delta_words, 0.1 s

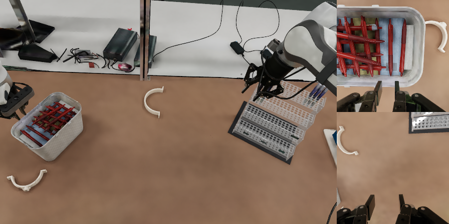R 347 677 565, -32 95 -7, 83 24 -50, 44. L -501 882 565, 0 100 0, -51 0 -86, 25. Camera 1097, 7 82 57, 100 -9 0

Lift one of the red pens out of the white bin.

R right 0 open 1 L right 21 down 12 near 12 tipaway 0 open 1
